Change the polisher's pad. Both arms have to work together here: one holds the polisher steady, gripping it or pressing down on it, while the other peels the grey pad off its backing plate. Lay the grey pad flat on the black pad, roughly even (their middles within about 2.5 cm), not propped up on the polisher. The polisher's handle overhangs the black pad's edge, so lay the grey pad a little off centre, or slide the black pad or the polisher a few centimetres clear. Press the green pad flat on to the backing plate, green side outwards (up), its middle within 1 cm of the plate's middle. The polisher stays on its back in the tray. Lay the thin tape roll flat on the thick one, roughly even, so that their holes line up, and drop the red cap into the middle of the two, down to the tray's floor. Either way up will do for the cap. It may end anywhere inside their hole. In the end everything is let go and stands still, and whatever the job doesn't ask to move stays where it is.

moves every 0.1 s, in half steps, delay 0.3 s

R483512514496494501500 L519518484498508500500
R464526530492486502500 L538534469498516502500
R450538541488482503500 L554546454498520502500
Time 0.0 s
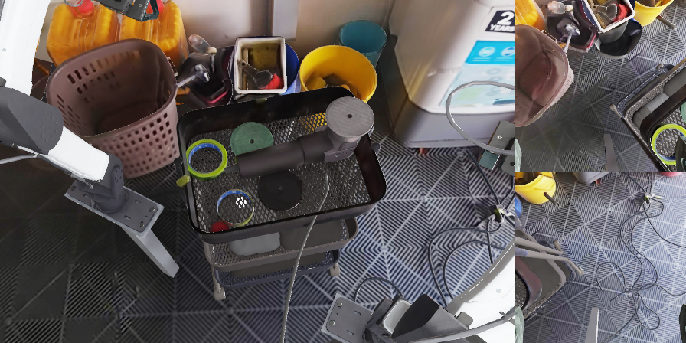C564 R601645321520588543589503454098 L441646405522589541589499455098

R464532532490488502500 L540524465504514501500
R470532533490490502500 L536518470506512501500
R467534538492490500500 L541524471506512501500
R455540546488484501500 L550538459502518502500
R467532536492490502500 L536526470502512500500
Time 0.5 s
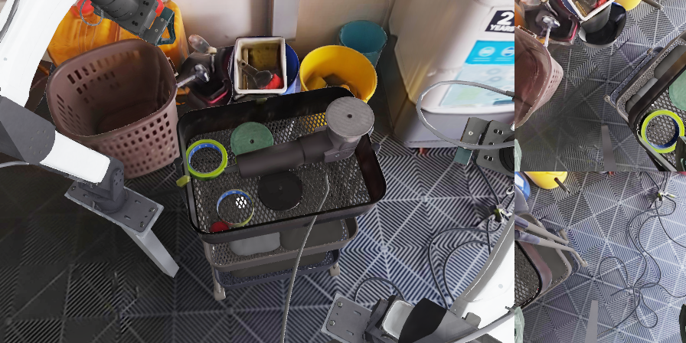C564 R593649327514591540593501464098 L449654398525590535583498444098

R471532535492492502500 L535522472504510499500
R465534536490490500500 L541526471506512499500
R454540545488484501500 L552538458504516501500
R465534536490488502500 L536524470504510499500
R468534533492490502500 L537522474504508499500
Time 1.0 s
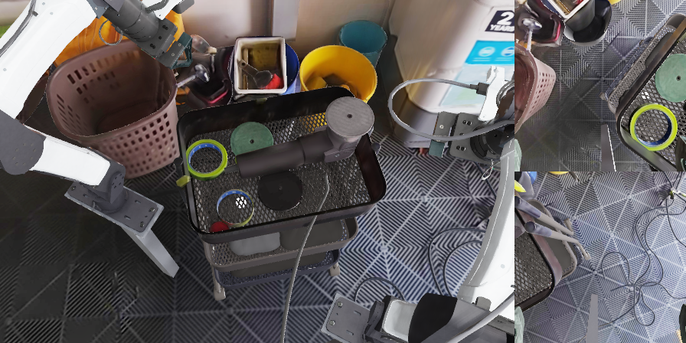C564 R584655334509593535597500475098 L459663390527592529575499433098

R462534535490488500500 L541526473504510499500
R450540543488484501500 L551538461502516502500
R462536535490488502500 L537528472502510500500
R465530536492490502500 L538526476504510499495
R461526539494488499500 L544532474504512499495
